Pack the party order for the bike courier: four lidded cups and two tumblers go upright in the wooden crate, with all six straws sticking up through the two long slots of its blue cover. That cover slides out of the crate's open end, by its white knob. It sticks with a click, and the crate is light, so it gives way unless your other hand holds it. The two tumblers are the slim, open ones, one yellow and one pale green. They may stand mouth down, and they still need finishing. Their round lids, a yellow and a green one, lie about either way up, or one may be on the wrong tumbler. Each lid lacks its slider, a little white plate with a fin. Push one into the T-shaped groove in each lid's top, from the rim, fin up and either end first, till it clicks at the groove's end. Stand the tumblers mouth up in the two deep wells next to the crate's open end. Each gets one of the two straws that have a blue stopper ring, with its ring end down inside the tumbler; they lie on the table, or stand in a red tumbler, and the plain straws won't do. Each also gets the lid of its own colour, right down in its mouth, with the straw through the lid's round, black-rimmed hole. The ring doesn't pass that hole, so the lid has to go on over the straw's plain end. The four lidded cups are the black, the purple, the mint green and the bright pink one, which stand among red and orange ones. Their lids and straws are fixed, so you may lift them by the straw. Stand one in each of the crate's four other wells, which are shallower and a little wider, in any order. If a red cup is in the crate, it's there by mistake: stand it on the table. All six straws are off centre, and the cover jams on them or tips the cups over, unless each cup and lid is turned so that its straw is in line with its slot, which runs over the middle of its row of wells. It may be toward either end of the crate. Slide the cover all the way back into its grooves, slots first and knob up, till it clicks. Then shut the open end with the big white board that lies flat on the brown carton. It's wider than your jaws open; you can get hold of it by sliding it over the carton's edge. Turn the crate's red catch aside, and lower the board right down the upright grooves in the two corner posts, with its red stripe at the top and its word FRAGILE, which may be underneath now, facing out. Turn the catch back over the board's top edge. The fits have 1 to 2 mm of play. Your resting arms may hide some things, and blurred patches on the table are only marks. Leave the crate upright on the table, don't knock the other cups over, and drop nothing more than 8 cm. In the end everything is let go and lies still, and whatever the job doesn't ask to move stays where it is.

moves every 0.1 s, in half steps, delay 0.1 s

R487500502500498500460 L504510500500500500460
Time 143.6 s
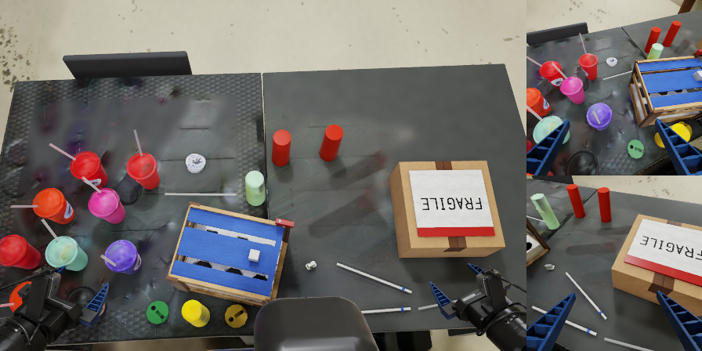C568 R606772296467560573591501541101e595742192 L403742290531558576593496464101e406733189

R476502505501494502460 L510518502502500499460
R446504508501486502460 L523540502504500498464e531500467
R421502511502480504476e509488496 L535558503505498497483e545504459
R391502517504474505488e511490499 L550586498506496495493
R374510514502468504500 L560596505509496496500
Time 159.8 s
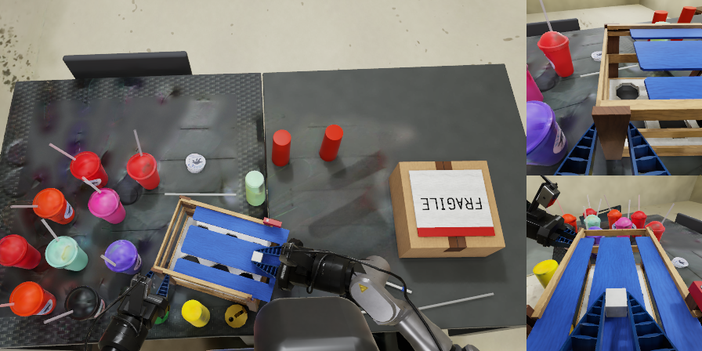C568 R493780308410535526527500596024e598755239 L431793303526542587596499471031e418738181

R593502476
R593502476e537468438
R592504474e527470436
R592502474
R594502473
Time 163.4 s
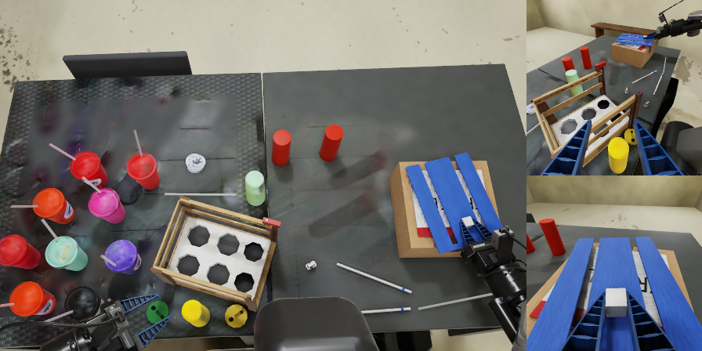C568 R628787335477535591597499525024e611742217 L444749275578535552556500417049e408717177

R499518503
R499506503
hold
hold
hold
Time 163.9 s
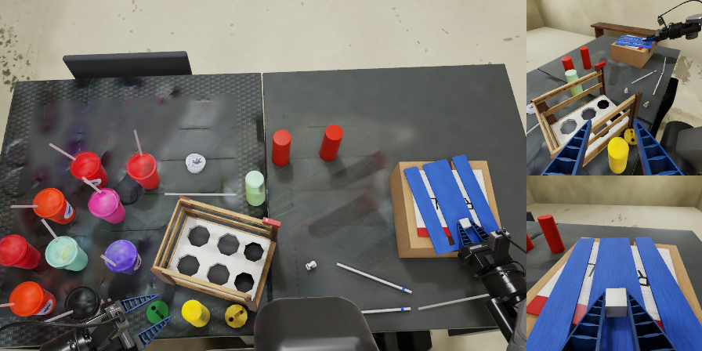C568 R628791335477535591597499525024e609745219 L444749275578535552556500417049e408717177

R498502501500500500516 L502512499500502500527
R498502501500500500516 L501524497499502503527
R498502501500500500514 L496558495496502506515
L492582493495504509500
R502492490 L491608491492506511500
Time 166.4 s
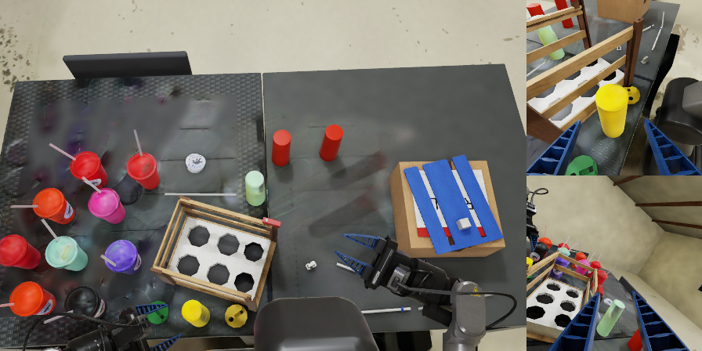C568 R536753310407488536537447576039e592758219 L441788271576550541548500412075e405728185

R414472481519474498500
R443482487513482498500
R465486492509488500500
R483496497504496500500e510496511
R495498498e512494503
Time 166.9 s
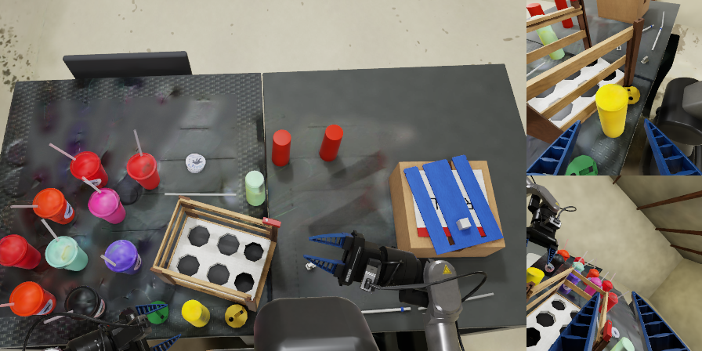C568 R520748307403485518523437574039e592759228 L441788271576550541548500412075e405728185

hold
hold
hold
L510508506
L519514511
L532520516
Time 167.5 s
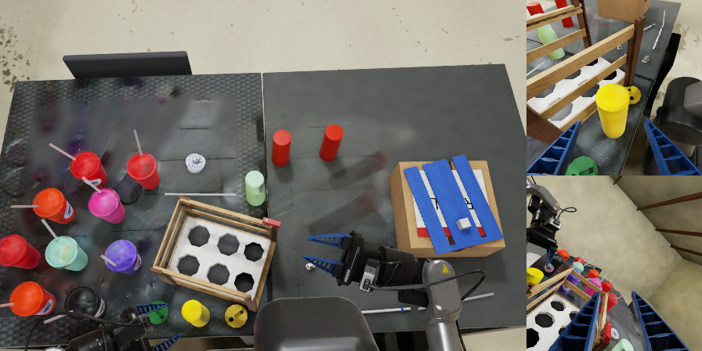C568 R519748307403485518523436574039e593758228 L442789272576551541548500412075e405729186

L538524520
L539524521
L536520520
L532516516
L528512513
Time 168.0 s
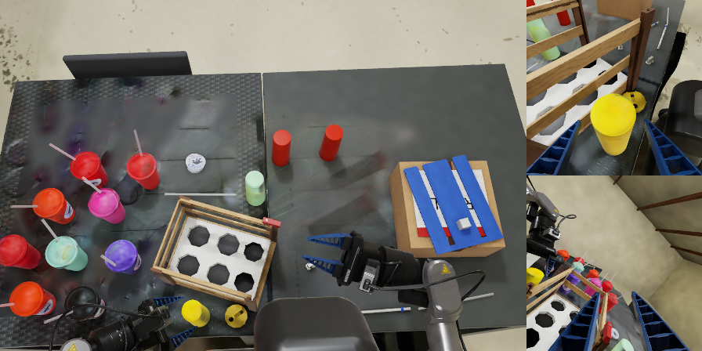C568 R519748307403485518523436574039e594758228 L450795277576551542548500412075e406733189

L516506506
L505500502
hold
hold
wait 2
R500500500500500500536 L502500499499500498460
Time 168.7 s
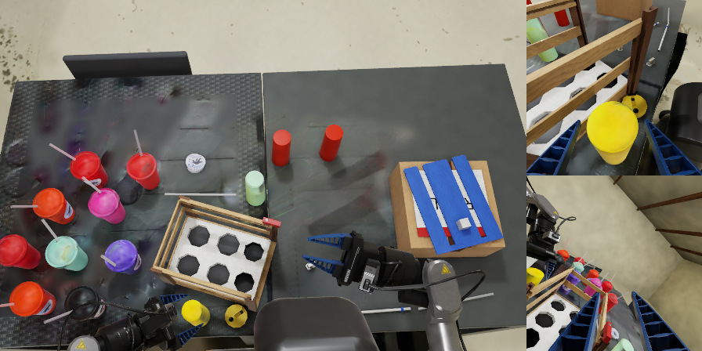C568 R519748307403485518523436574039e594758228 L453797278576550541548500412075e407736190

R500500500500500500536 L502500499499500498460
R500500500500500500523 L500498500500500500460
R500500500500500500505 L500498500500500500460
L500498500500500500460
L500500500500500500460
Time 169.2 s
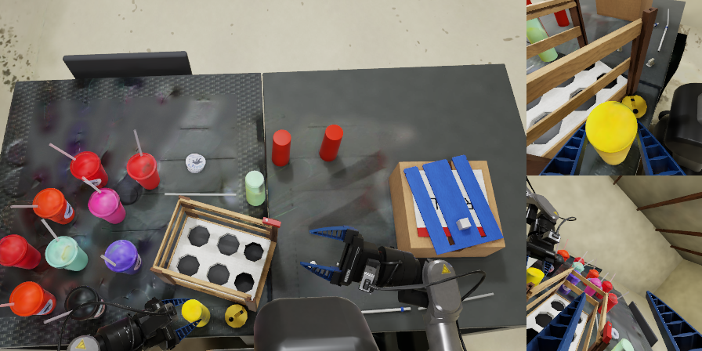C568 R519748307403485518523436574075e594758228 L453797278576550541548500412051e406735190

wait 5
L500488500
L500476500
L500450500499500498490
Re515492504 L500432500496498497490
Re518490505 L503426501484494481490
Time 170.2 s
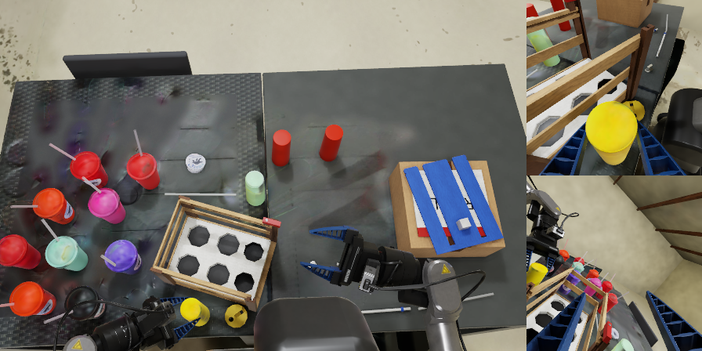C568 R519748307403485518523436574075e594758228 L453791279576550541548499412051e405733189

L506424504473490466490
L510420513469488462490
L515416517465488459490
L517418523467488458490
L520422528467486458490
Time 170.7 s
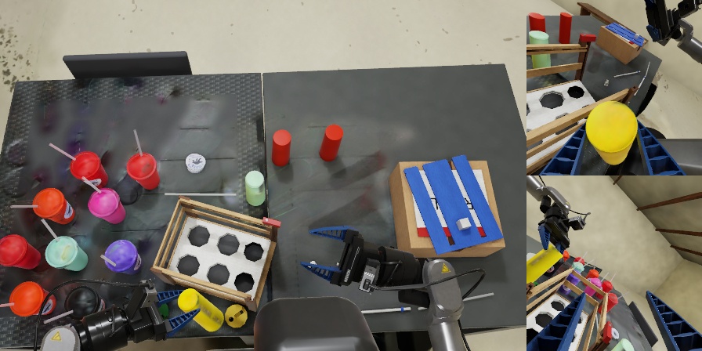C568 R519748307403485518523437574075e596757228 L457768281586533538550458424051e400728193

Re513492505 L524428537466486456490
Re513492505 L530434545468486456490
L539448559470486456490
L549458565470486455490
L556472571469484453490
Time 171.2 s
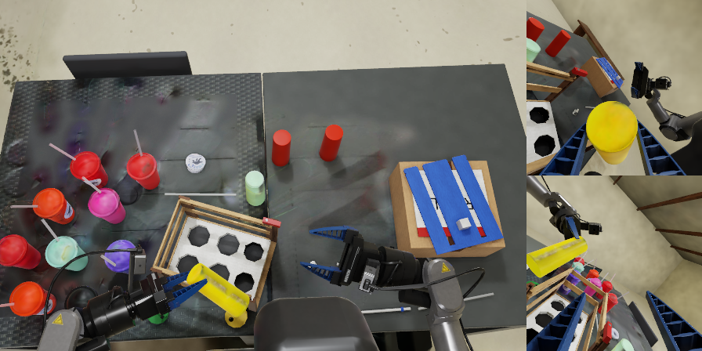C568 R519748307403485518523437574075e597756228 L465751294589510544534420450051e398732200

L559482574470482455490e528564540
L562488575471484454490
L565488575474484455490
L555492565475486461490
L546494551480490467490
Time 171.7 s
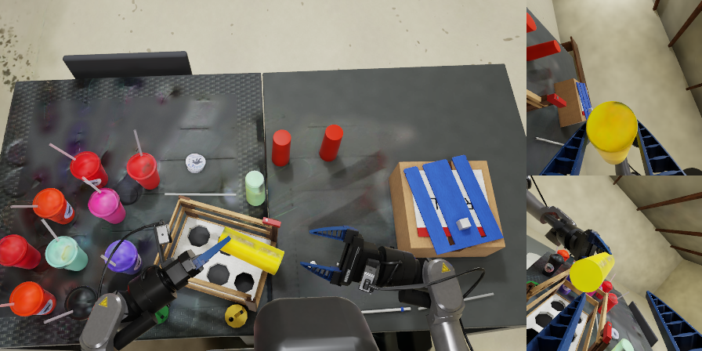C568 R519748307403485518523436574075e598756228 L479748313580488559503403477051e405747210

Re511494504 L532498534487494477490
Re511494504 L521498521491496486490
L509498509495498494490
hold
hold
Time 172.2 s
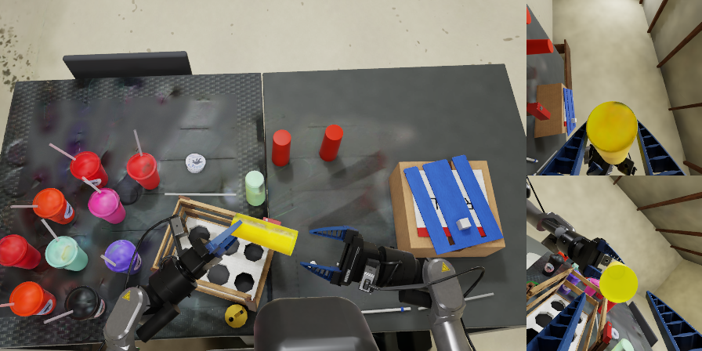C568 R519748307403485518523436574075e599755229 L485747320575483564489402486051e410753215

hold
R491498504
R482496509
R468492511500498500500
R458490514
R456490510
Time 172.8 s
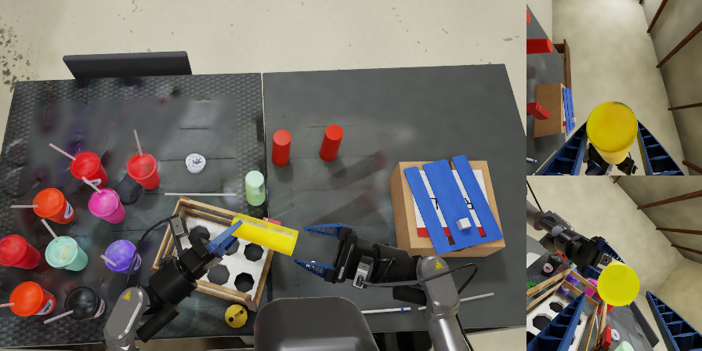C568 R515747309403486518523437574075e598756231 L485747320575483564489402487051e410753215

R459490506
R467492505
R473492504
R484494503
R494496501
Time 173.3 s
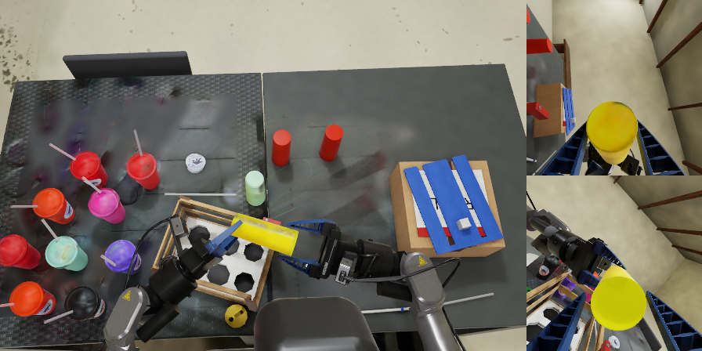C568 R507746310403486517523437574075e595757234 L485747320575483564489402487051e410753215

hold
hold
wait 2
R498498501500498500460
R498498501500498500460
R500500500500500500460
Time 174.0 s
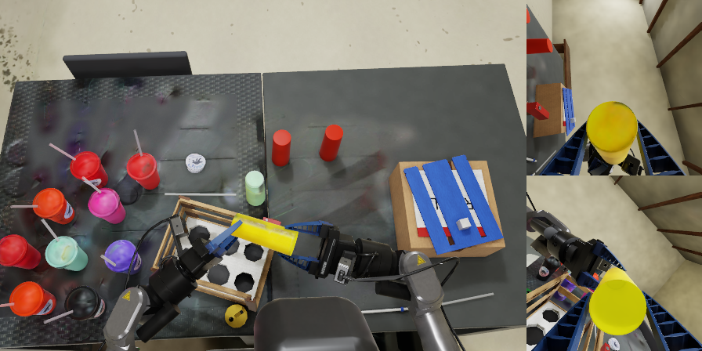C568 R506745310402485517522437574058e595758235 L485747320575483564489402487051e410753215

R500500500500500500460
R500500500500500500460
R500500500500500500460
hold
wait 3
L500500500500500500525
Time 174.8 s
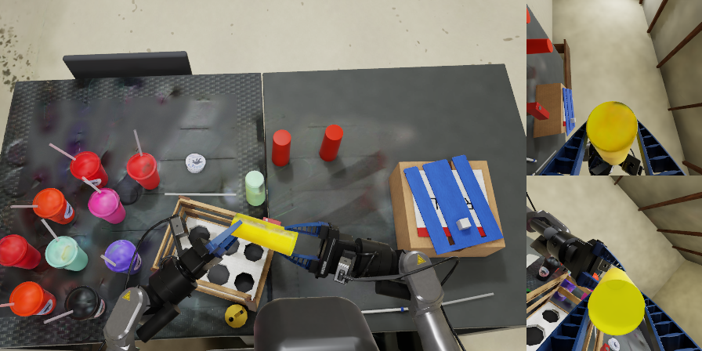C568 R506745310402485517522437574055e595758235 L485747320575483564489402487051e410753215

L500500500500500500525
L500500500500500500521
L500500500500500500505
hold
hold
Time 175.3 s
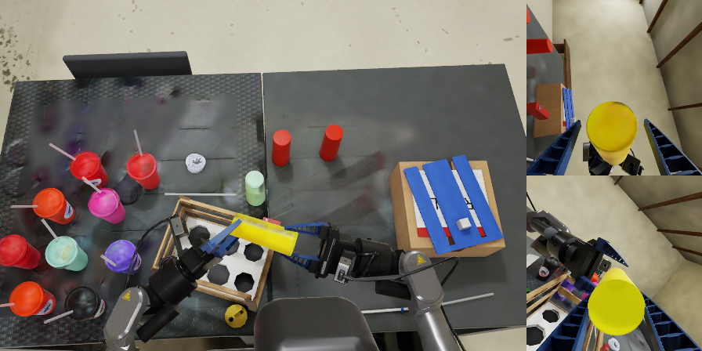C568 R506745310402485517522437574055e595758235 L485747320575483564489402487075e410753214

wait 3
L490502494
L482504486
L465510472
L451512461
R496506500497498495490 L448514461508500512500
R491512500494496487490 L452514465515500522500
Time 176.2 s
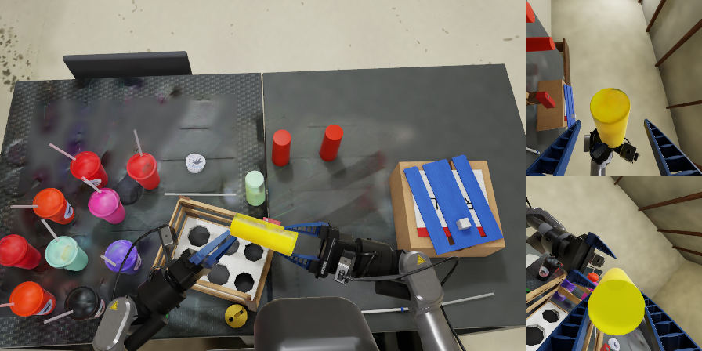C568 R506745310402485517522437574055e595758235 L479748314576482563488402486075e410751208

R481524498492492473490 L456510463525502534500
R471534496488490461490 L456508459531506543500
R465538492487486453490 L455502457535506545500
R462542489484484448490 L456502454535506545500
R460542490485484445490 L458502454533506546500
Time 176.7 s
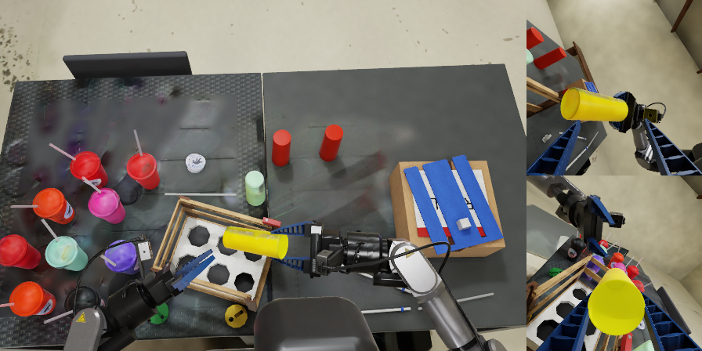C568 R500755309402519508497446584055e603748248 L467750302583494556520411459075e405742200

R460540490487484444490 L456500454533506546500
R462540489487484444490 L456498454535508545500
R462540489486486447490e437460610 L458500454535508545500e507474463
R464540489486488447490e417464604 L459500455533506546500e512478461
R463538487486488447490 L457498456535506545500
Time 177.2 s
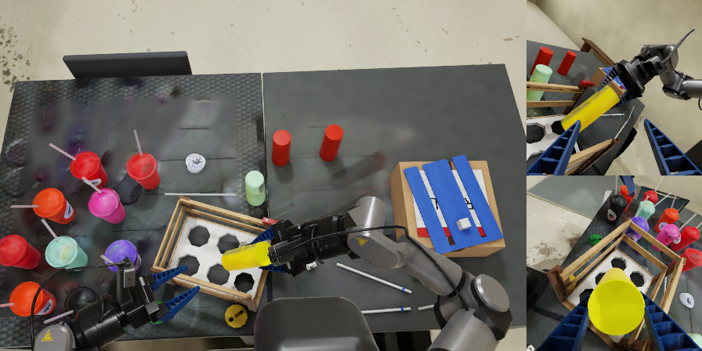C568 R492767307421561492467469589055e600735274 L458749290586510550545440434075e403734192

R468540489485488445490 L456498454535506545500
R470540488485488445490 L457498456533506546500
R479542492489492454490e401444556 L461498461531506541500
R485544496493494466490e422450537 L463498464526506536500
R498540501498498481490 L475498476518502525500e511468472
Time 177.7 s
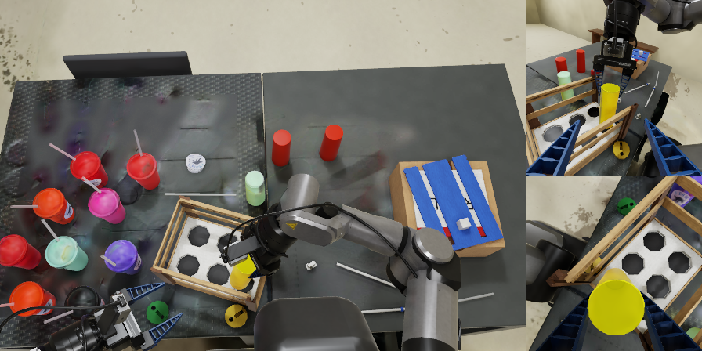C568 R485779303458587475452502588055e573724295 L448749279582529550556484418075e409729182

R498530501499500494490 L484498485512500516500e503466479
R501518502 L492502493503500507500
R499506498e502490504 L496500500
Re503486505
R502500504
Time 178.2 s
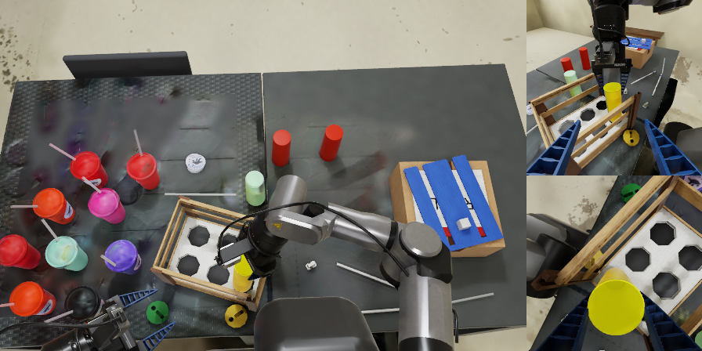C568 R485785302466590473452508587055e568721297 L445749275578534552555500417075e410724178

hold
hold
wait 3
R505504502
R508508503499502503490
R507506501
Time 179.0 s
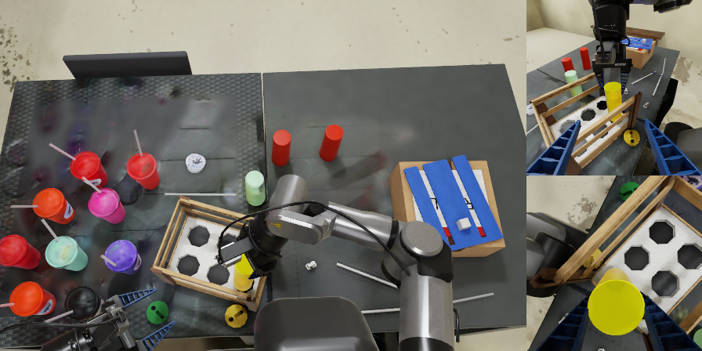C568 R485785303466590474452507587055e568720297 L444748275578534552556500417075e410724178

R504502498e508490503
R499504498e504484505
R503512501
R503510501
R504508503
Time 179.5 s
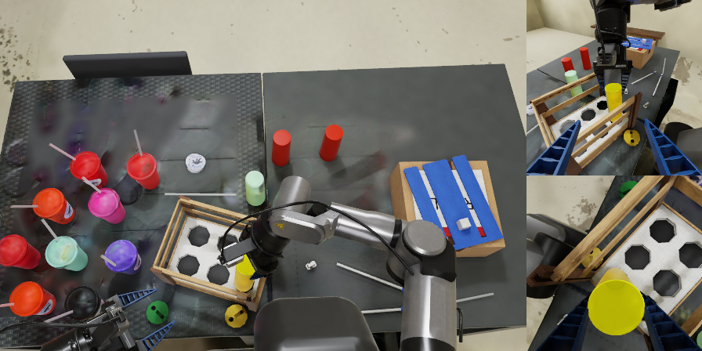C568 R486787303465590473452507588055e570719297 L444748275578534552556500417075e410724178

R504506503e504484505
R504506503e503482505
R505508506
R501510502
R495512494506500495490
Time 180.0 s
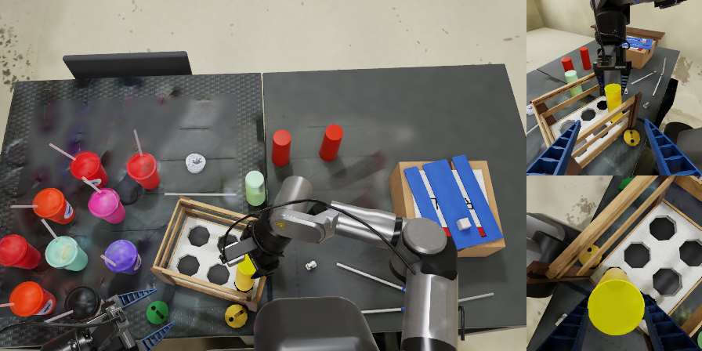C568 R486789304465590473452507588055e570717298 L444748275578534552556500417075e410724178

R491514486511500490490
R483516479518498487490
R479520475521498483490
R483524479515496489490e463484506
R491524486508496494490e478492504
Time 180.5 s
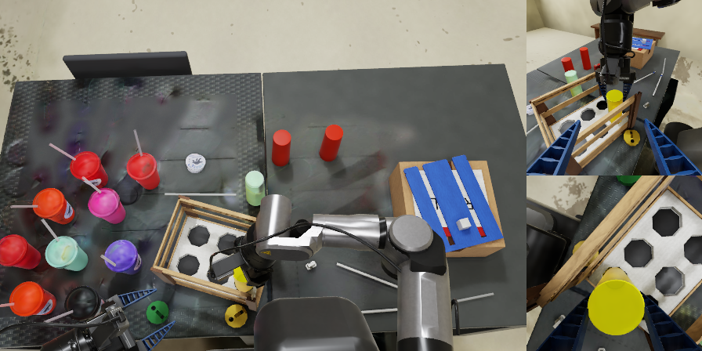C568 R483793300474595485454501589055e564716299 L444748275578534552556500417075e410724178

R497518495
R498510496
R499504498
R499504498
R498502496
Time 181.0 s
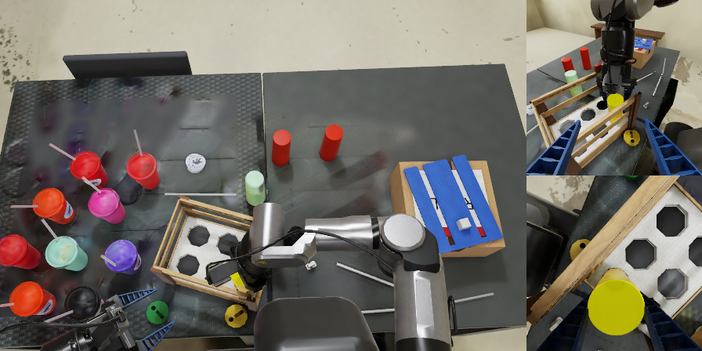C568 R483796299476596488453500588055e562715299 L444748275578534552556500417075e410724178

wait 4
R501502497500500500514
R499502498500500500510
R499500498500500500508
hold
hold
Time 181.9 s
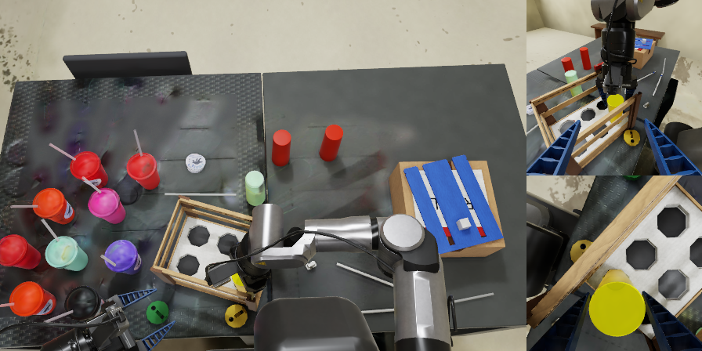C568 R482796299476596488453500588064e562715299 L444748275578534552556500417075e410724178

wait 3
R504488503
R506476504
R511450508
R511432510
R519436511502502499500
R526450508502506499500
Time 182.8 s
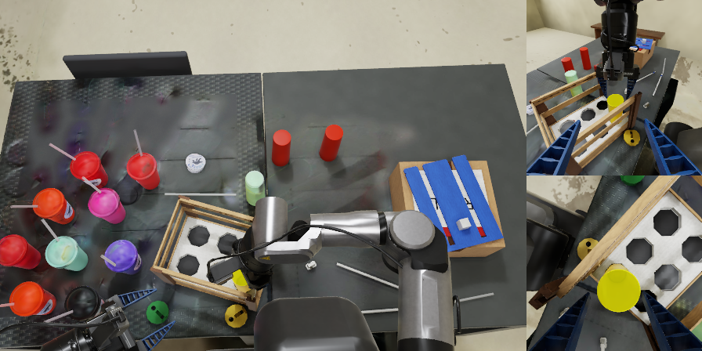C568 R485788299477596487453501588064e564710300 L444748275578534552556500417075e410724178

R553482495502512495500
R575506484505516491500e556472496
R598536473503516488500e567484488
R610552470503516488500
R615564463502518486500
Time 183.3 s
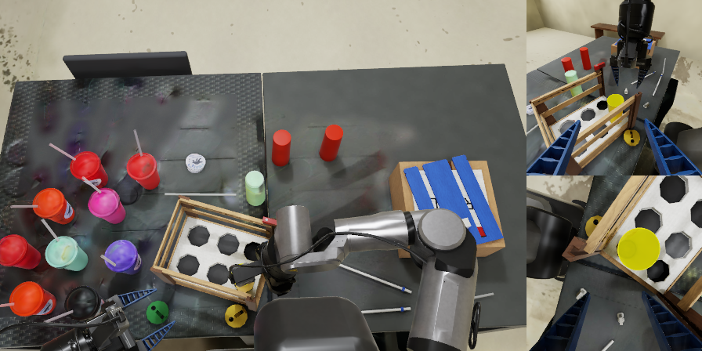C568 R502787297482598493465500594064e577705298 L444748275578534552556500417075e410724178

R615566458500518487500
R614566455501518488500
R614566455500518487500
R613564453500516487500
R612564456500518487500
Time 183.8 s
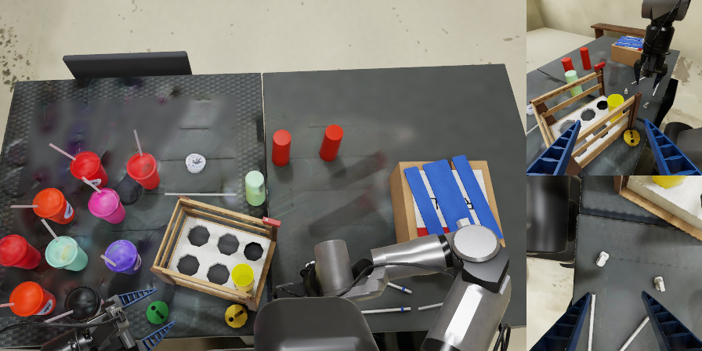C568 R531803287493600499481500598064e595709290 L444748275578534552556500417075e410724178

R597556456499516489500e557528448
R581546461500514491500e548526453
R557532471499510494500
R537520480497506495500
R516508492
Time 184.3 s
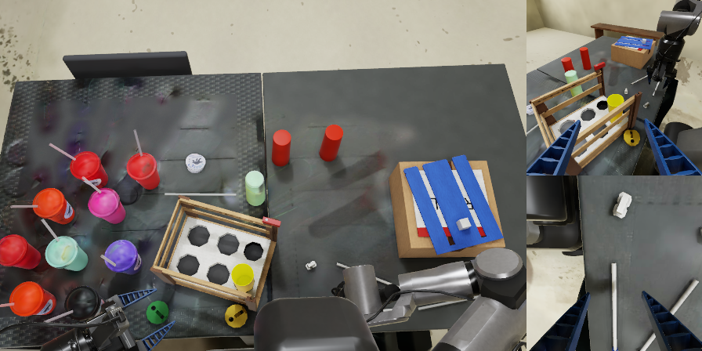C568 R551814280500600500492500600064e607714280 L444748275578534552556500417075e410724178

R507504497
hold
hold
hold
hold
R504510503500502500463
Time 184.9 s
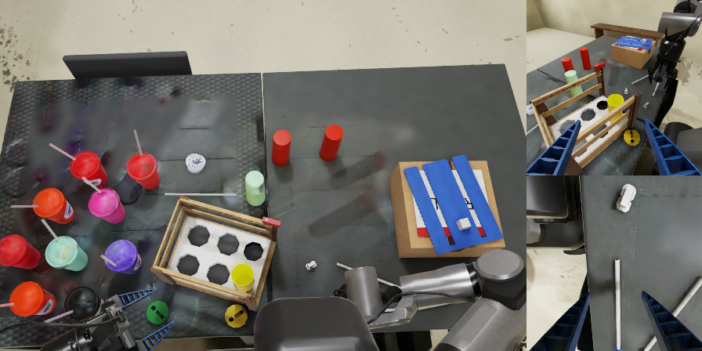C568 R552815279501600500493500600064e607714280 L444748275578534552556500417075e410724178

R502518504500502500463
R501530502500500500477
R498540501500498500495
R502540499
R499534498
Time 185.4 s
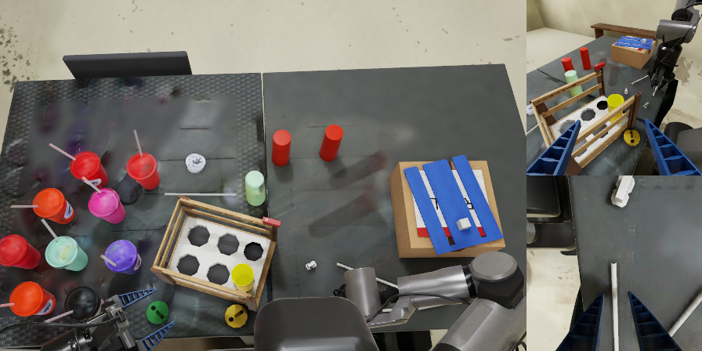C568 R553822280501600501493500600029e606718279 L444748275578534552556500417075e410724178

R499524498
R498514496
R498510496
R497508499
R497504499
